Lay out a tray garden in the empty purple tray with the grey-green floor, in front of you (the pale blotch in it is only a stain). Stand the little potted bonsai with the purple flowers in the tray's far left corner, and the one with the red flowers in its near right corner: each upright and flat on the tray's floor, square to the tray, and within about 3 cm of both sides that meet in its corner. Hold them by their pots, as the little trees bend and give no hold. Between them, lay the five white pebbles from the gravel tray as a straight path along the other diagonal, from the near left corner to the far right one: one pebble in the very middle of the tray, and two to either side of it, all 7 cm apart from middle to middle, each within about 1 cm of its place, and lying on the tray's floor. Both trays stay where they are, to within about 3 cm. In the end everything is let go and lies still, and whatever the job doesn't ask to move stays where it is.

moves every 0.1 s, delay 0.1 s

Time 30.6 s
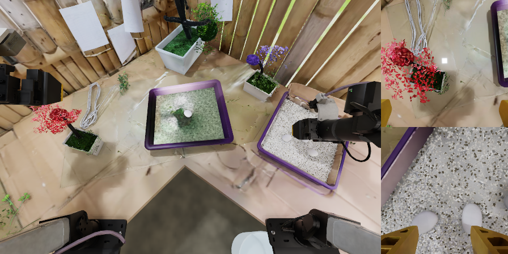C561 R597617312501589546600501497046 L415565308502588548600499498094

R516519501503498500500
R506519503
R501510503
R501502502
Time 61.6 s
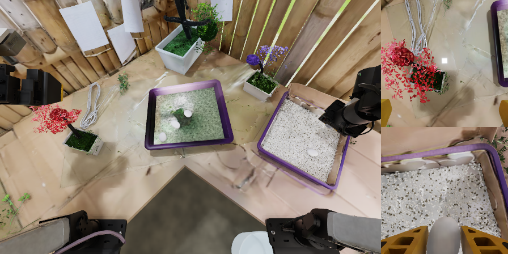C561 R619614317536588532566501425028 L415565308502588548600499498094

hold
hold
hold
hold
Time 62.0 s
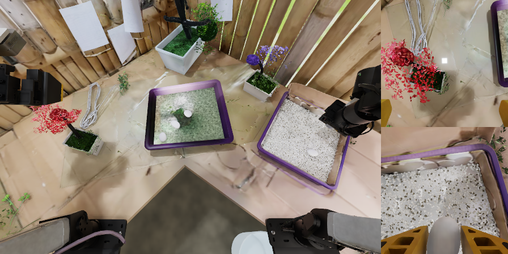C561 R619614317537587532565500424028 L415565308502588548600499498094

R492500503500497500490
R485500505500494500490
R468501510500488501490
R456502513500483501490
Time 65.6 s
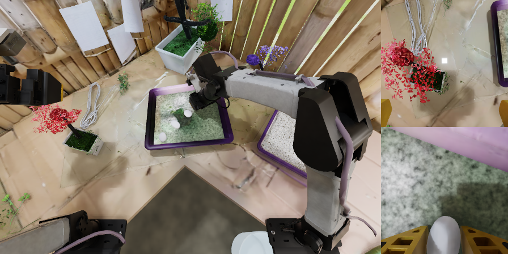C561 R506629353474588540584500555028 L415565308502588548600499498094

R501499501
R501499502
R502499501
hold
R501499501500501500520
R500499501500501500520
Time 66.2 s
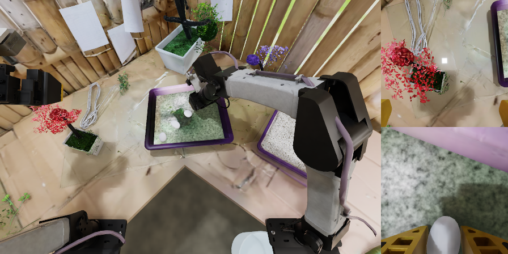C561 R506629353473588539583501556029 L415565308502588548600499498094

R500499501500500500516
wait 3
R500495500500502500500
R500491501500504500500
R500486501501507500500
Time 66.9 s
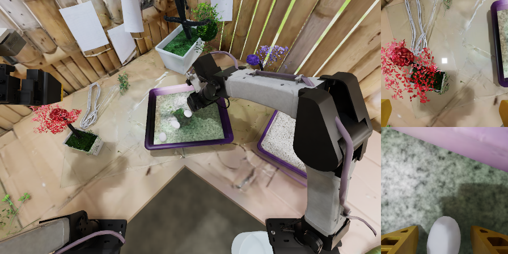C561 R506629353473588539583501556046 L415565308502588548600499498094

R501482503501509500500
R500472504502512500500
R498462505503515501500
R501453503505521501500
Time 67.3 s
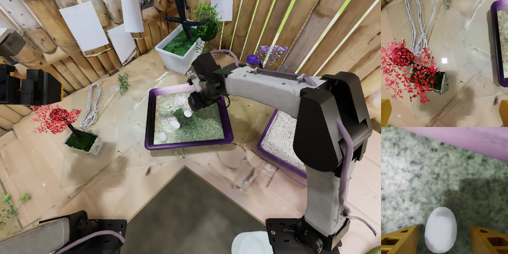C561 R507628351477590537587501549046 L415565308502588548600499498094

R507448499506526501500
R530455487507534501500
R548457480510541502500
R565465471509546502500
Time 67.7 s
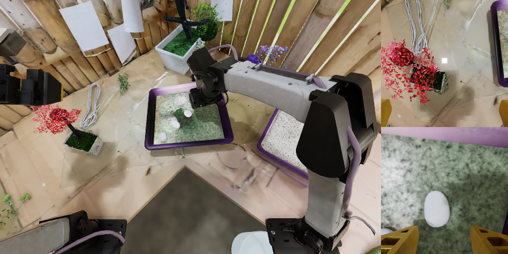C561 R512621347489591540596499528046 L415565308502588548600499498094

R572476469508548501500
R575484468507549500500
R579488467506549500500
R579487467508550499500
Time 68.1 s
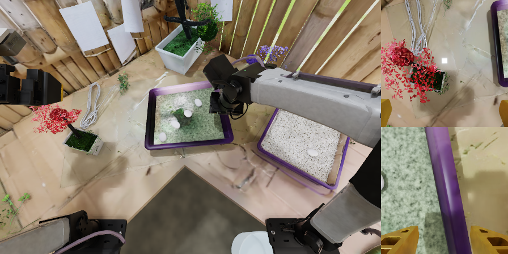C561 R532617335508590542599498485046 L415565308502588548600499498094

R578486466508549499500
R577486466509549499500
R577488465509549499500
R576489464509548498500
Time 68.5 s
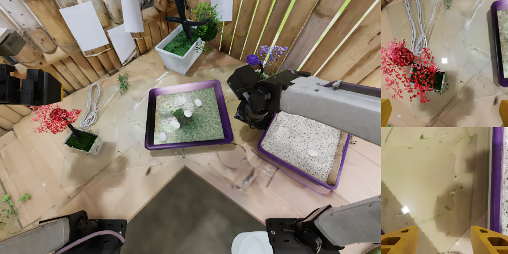C561 R556617322529590533581496442046 L415565308502588548600499498094

R574490463508547497500
R573491462508546497500
R573492462507546496500
R570494462506544496500
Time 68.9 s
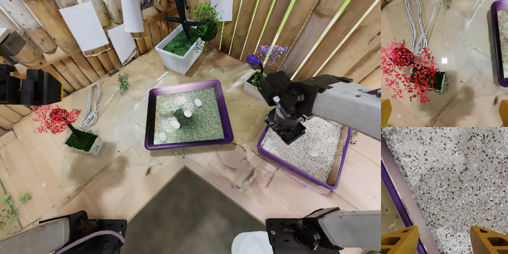C561 R576616312541589519550496413046 L415565308502588548600499498094

R567496463506542495500
R553506470505532495500
R542514476504522495500
R526517485503512495500
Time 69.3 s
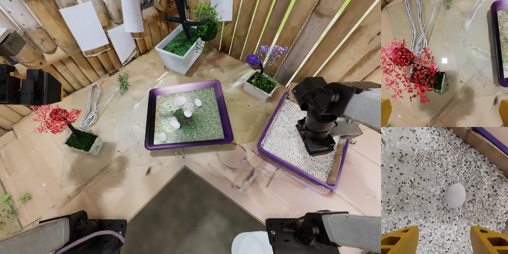C561 R598619300546589500504497400046 L415565308502588548600499498094

R518514491502506495500
R511506495501502495500
R509501495500501496500
R508499495499501496500
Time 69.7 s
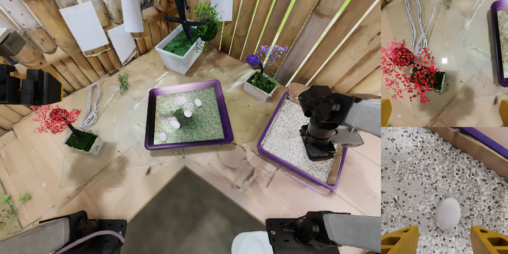C561 R602624298546589499497500400046 L415565308502588548600499498094

R508498495499501496500
R507498496499501496500
R507498496499501496500
R506498496500500496500
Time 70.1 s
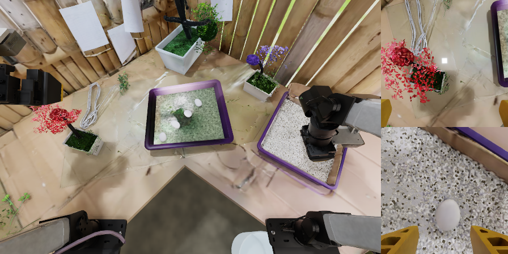C561 R603624298546589498497500400046 L415565308502588548600499498094

R504499497500500497500
R503498499
R502497501
R501497501
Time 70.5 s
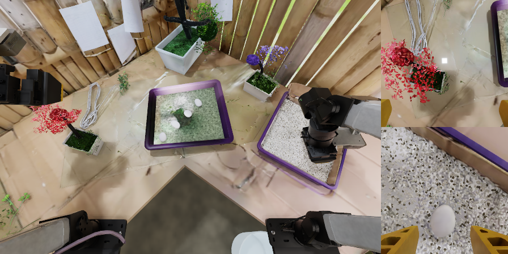C561 R604624297549587497496498400046 L415565308502588548600499498094

R500498501
hold
hold
hold
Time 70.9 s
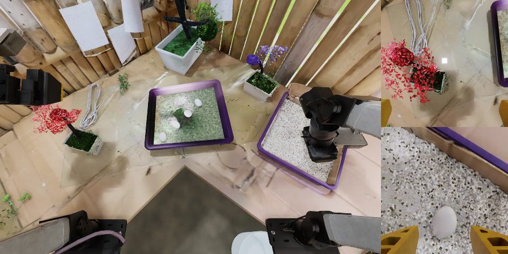C561 R604623297549587498496500400046 L415565308502588548600499498094

hold
R502505499
R506510498
R506515497
R505516496
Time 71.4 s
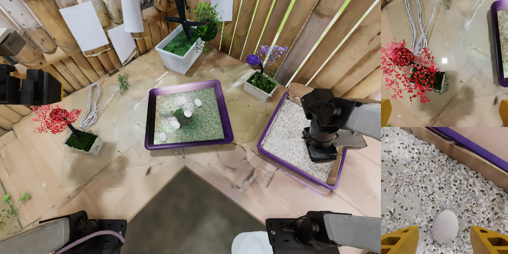C561 R605625297549587499496502400046 L415565308502588548600499498094

R502516497
R500517497497499500500
R499513497496499500500
R499510496496500501500
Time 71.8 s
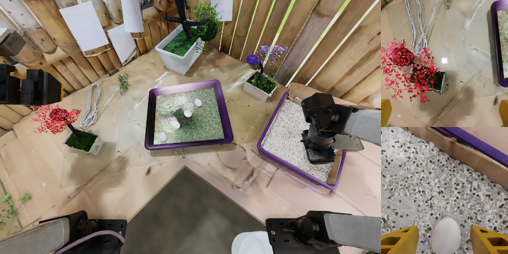C561 R606629297550587501496503400046 L415565308502588548600499498094

R499506498497500500500
R499506498497500500500
R499506498497500500500
R499506498497500500500
R499504499497500500460
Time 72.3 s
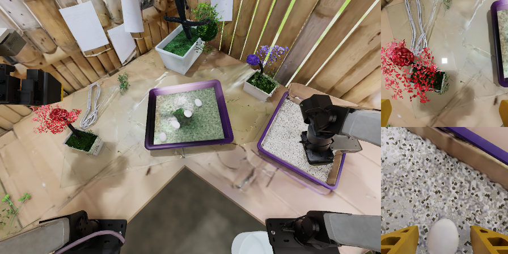C561 R606630296549587499496501400046 L415565308502588548600499498094

R500502499499500500460
R499502499499500501475
R499502499499500501475
R499502500499500501475
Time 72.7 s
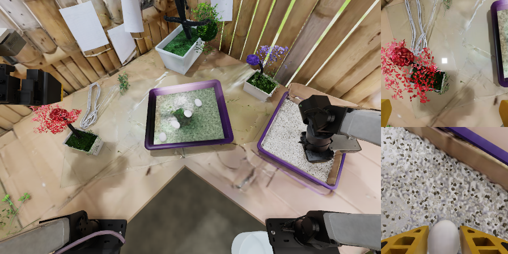C561 R607630296550586498496500400026 L415565308502588548600499498094

R498496500
R498490501
R497479504
R496468509503500501490
R495459515507500501490
R493454516509500500490
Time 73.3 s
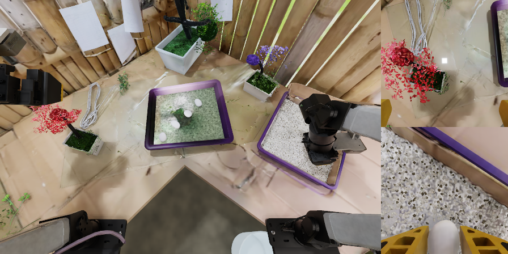C561 R606626293550586491496492400026 L415565308502588548600499498094

R493459516510501500490
R494467515510501500490
R496477512509501500490
R496482510508501501490
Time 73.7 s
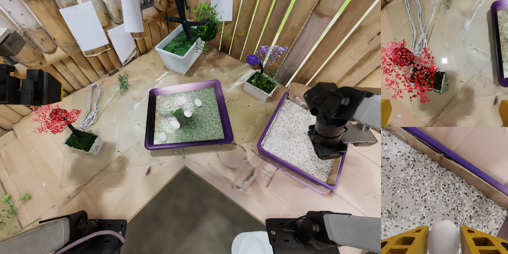C561 R605618295550586493497493400026 L415565308502588548600499498094

R497485510508501501490
R497485510508501501490
R497486510508500500490
R497486510508500500490
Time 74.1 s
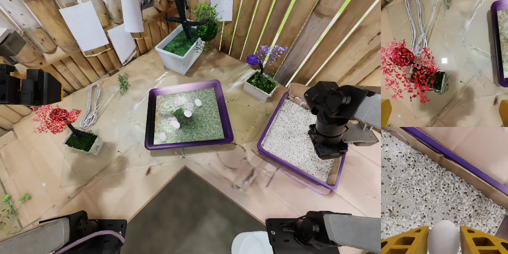C561 R605617295550586493496494400026 L415565308502588548600499498094

R498488508506500500490
R499493505504500501490
R499498501
hold
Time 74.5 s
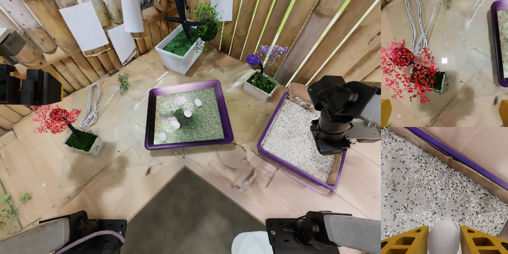C561 R604614297550587498496500400026 L415565308502588548600499498094

hold
hold
hold
R495501504499498500490
R489501509499495500490
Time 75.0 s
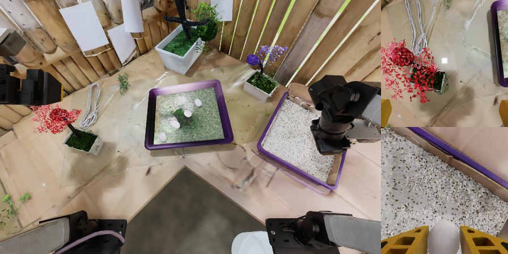C561 R604614297549587499496501400026 L415565308502588548600499498094

R476501520499489500490
R467502528499485499490
R455505536498480499490
R449506542498478499490
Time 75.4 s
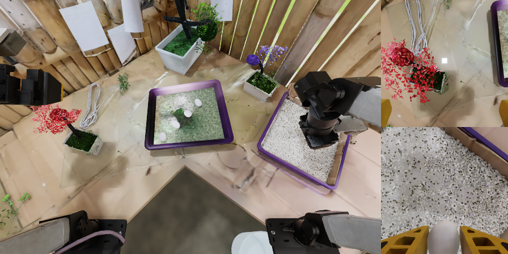C561 R595613304549587507511502401026 L415565308502588548600499498094

R445505546498475499490
R444505548498474499490
R443505548498473499490
R442507548498472498490
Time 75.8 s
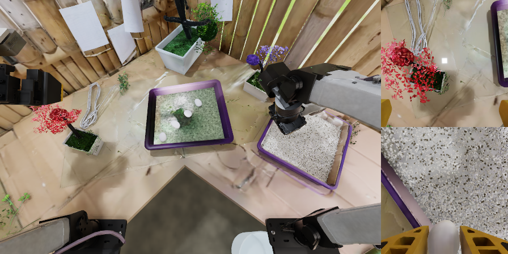C561 R576613319545587520537502407026 L415565308502588548600499498094

R442508548497471498490
R441508547496470498490
R441508547496469498490
R440509547497469497490
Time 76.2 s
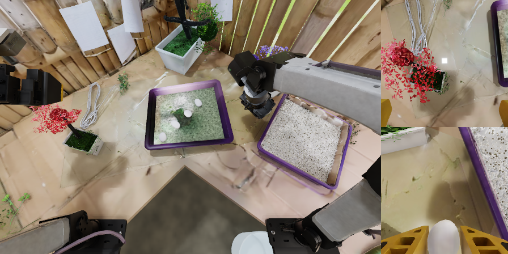C561 R556613335537587533562503422026 L415565308502588548600499498094

R440510547497469497490
R440512547496468497490
R440513546496468497490
R441513545496468497490
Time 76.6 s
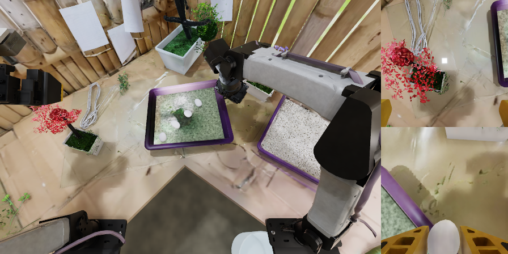C561 R535613351525586544583504444026 L415565308502588548600499498094

R451521537496472496490
R461529531496476496490
R479536520495484496490
R490539513495490497490
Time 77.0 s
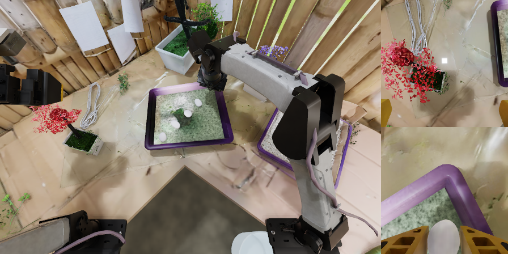C561 R520616364514586549595503468026 L415565308502588548600499498094

R496535507497495498490
R498530505498497498490
R502530501497498498490
R504535497495499497490
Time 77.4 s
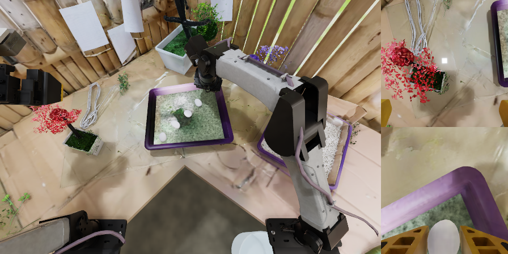C561 R517620367511586551596504473026 L415565308502588548600499498094

R505534496494499496490
R505529496495499497490
R504527497495499497490
R505527496495499497490
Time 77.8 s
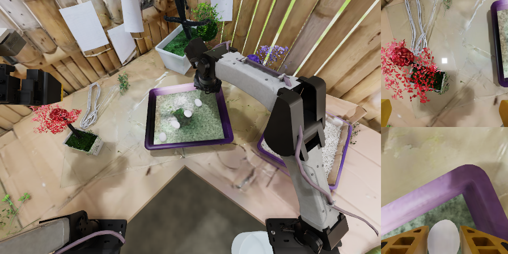C561 R517622367511586550596503473026 L415565308502588548600499498094

R505525496495499497490
R505525496495499497490
R504521497496499497490
R502515498497500498490
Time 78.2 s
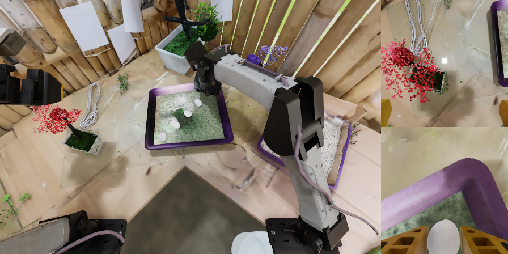C561 R517626367512587548596501474026 L415565308502588548600499498094

R501507499
hold
hold
hold
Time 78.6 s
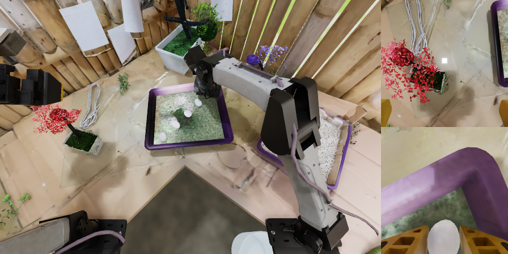C561 R518629366513587547597499474026 L415565308502588548600499498094

R500499500500500500516
R500499500500500500516
R500499500500500500513
hold
hold
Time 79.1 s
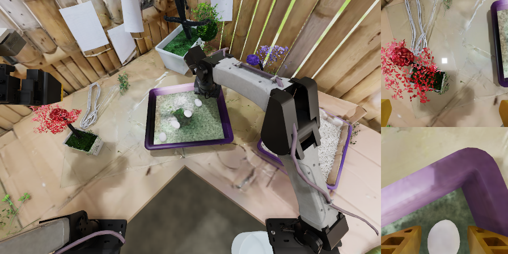C561 R518629366513587547597499474041 L415565308502588548600499498094

hold
R500495501
R500491501500501500500
R499487501
R497483504502502501500
R497476505503504502500
R498471505504505502500
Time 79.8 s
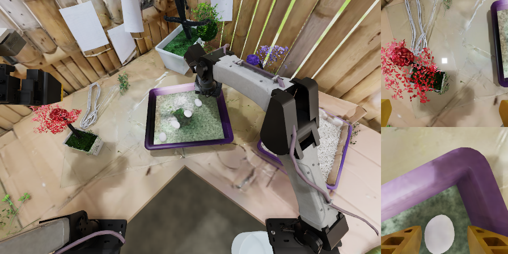C561 R519627365515588544596497474041 L415565308502588548600499498094

R503463501505508502491
R509458496506510501491
R531465489507512500495
R550466484509514501500
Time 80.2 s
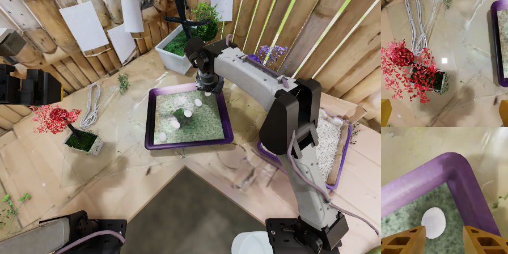C561 R520622363518589542595496469032 L415565308502588548600499498094

R567464479509515501500
R579463481510516500500
R582469484509516499500
R580476485508514498500
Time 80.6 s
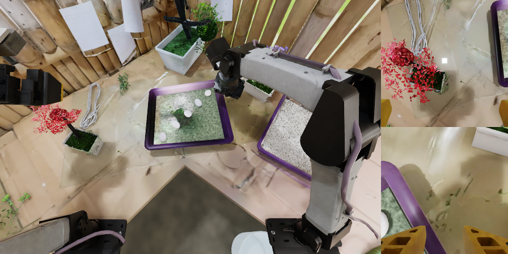C561 R540617356523588543590498456032 L415565308502588548600499498094

R578480491507514497500
R578480496506513497500
R569480503506511496500
R560480506506509496500
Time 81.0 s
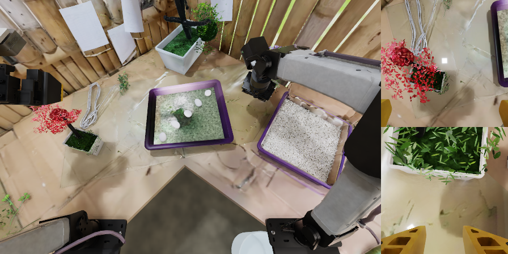C561 R566616354530586541582499442032 L415565308502588548600499498094

R542481506506506497500
R529482505505504497500
R517483503504502497500
R509483502504501498500
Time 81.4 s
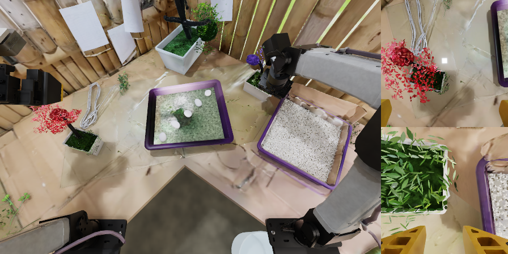C561 R579616356534585539577498436032 L415565308502588548600499498094

R506483502505501498500
R505483502505501498500
R506483502505501498500
R506483502505501498500
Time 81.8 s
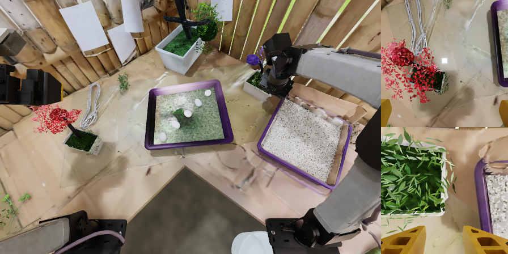C561 R579615356535585540577498437032 L415565308502588548600499498094

R505484501504501499500
R504486500503501499500
R503492500
R501498500
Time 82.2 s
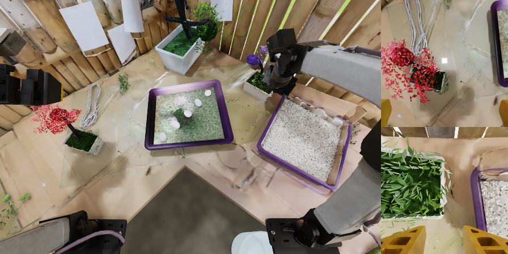C561 R580612356536583542577499436032 L415565308502588548600499498094

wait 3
R503505505500501500500
R507509509
R514517518500502500500
R518526525499502500500
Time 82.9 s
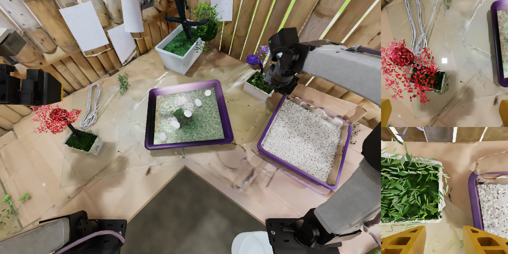C561 R582611357537582543576500435032 L415565308502588548600499498094

R515532524
R510534519497501500500
R503529514
R500526512
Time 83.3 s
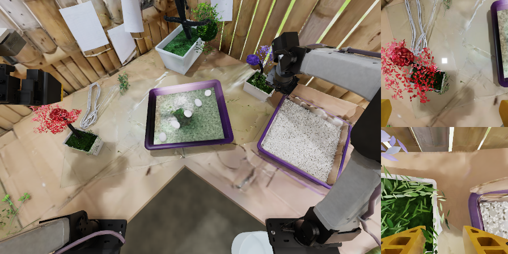C561 R588618363539582542574499433032 L415565308502588548600499498094

R499526509
R499528506
R499527502496499501500
R499525499495499501500
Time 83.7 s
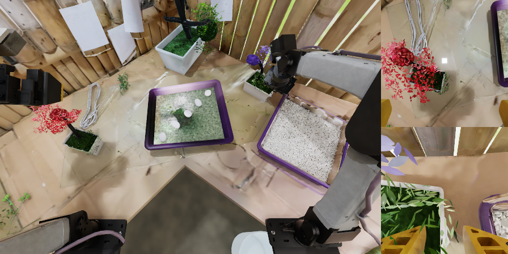C561 R588620366539581544574501433032 L415565308502588548600499498094

R499523498496499501500
R498522498496499501500
R497523497495499501500
R497523496494499501500
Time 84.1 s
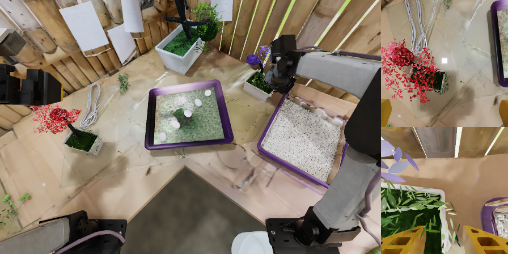C561 R588621367539580545574502433032 L415565308502588548600499498094

R497521496495499501468
R497514497497499502468
R498506499499499502491
R498506498
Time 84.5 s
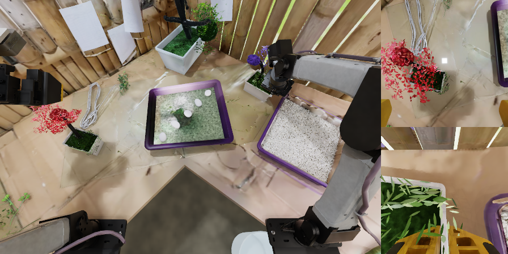C561 R588625366539582542574499433005 L415565308502588548600499498094

R498505498
R498505498
R499505498
R499505498
R498500498
R497495499
R497487500
R497479501
R497464503
R498450506
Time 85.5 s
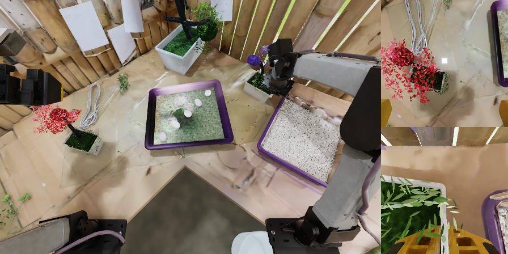C561 R588624364538584539575498433005 L415565308502588548600499498094

R498438510505500500496
R499428515509501500496
R500431519512501499496
R500442516512501499496
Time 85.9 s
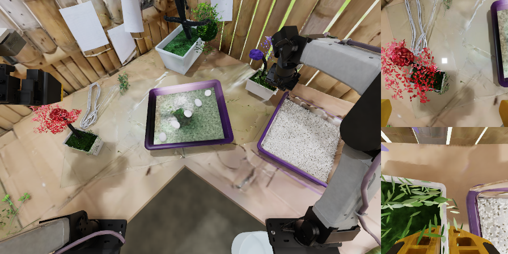C561 R588614363537587534575494434005 L415565308502588548600499498094

R500457511510501499496
R500464510509501499496
R500466510509501499496
R500466510510501499496
